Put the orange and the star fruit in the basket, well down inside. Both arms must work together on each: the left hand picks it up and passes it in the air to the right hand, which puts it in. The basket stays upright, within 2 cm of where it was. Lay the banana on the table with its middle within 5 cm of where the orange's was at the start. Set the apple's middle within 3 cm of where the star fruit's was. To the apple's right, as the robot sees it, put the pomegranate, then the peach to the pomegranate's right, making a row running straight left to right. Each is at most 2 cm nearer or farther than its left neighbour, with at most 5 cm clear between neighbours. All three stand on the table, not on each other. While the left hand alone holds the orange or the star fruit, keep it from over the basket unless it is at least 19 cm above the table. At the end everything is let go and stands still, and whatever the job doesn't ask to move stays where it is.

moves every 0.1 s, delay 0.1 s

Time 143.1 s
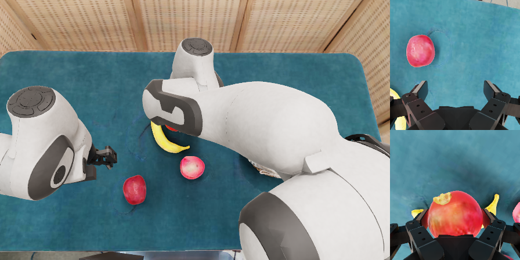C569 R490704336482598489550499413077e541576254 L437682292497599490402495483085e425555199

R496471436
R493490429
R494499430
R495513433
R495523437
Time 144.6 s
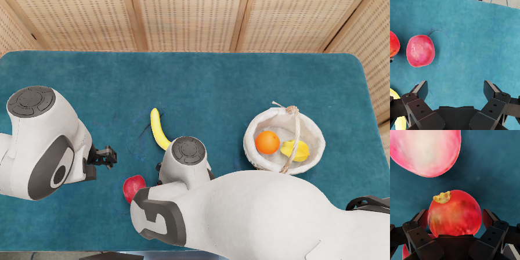C569 R485715282482598489550500413084e539563236 L437682292497599490402495483085e425555199

hold
hold
hold
R503487501
R506476502
R515463511501507498500
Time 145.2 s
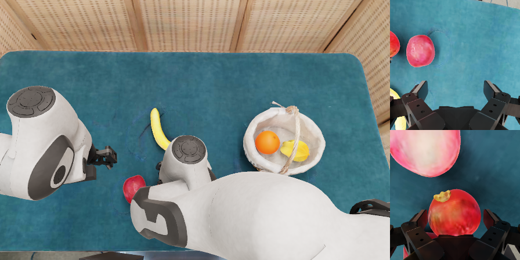C569 R486714282482598489550499413085e540563235 L437682292497599490402495483085e425555199

R523461519502513495500
R528474526502518491500
R526487528502522490500
R523498528502522490500
R521499527502521491500
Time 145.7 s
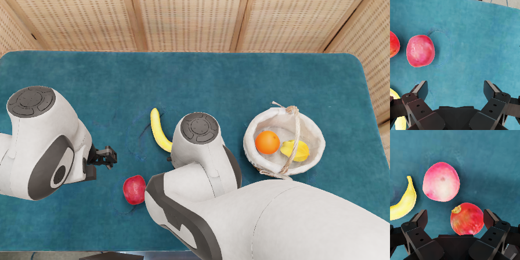C569 R498698294491600497520498402085e547557223 L437682292497599490402495483085e425555199

R515499520502515493500
R510500514501509495500
R503502505500504498500
R500501503
R499501501
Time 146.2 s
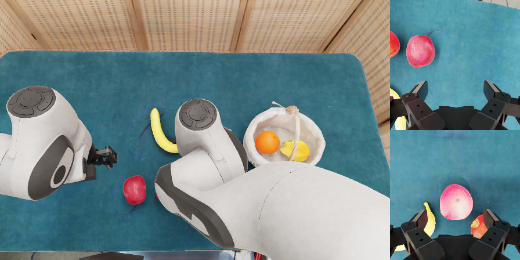C569 R504698302500600499500499400085e547558227 L437682292497599490402495483085e425555199

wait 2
R499511499
R499521498
R499532498
R499533500
R499530501
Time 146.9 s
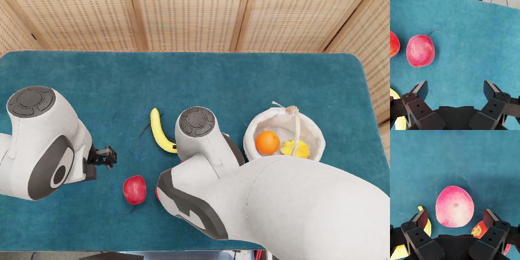C569 R504707301500600499500499400085e545560232 L437682292497599490402495483085e425555199

R499527502
R499518502
R499510502
R499502501501500500460
R499499500501500500460
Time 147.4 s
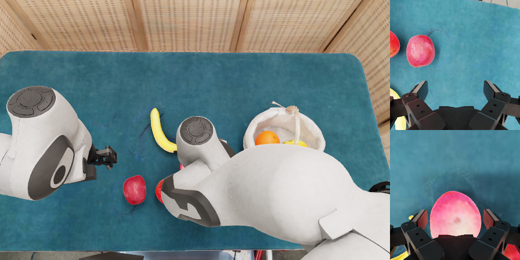C569 R504716301499600499500499400085e542565240 L437682292497599490402495483085e425555199

R500499500500500500460
R500499500500500500460
R500500500500500500460
R500500500500500500460
R500500500500500500460
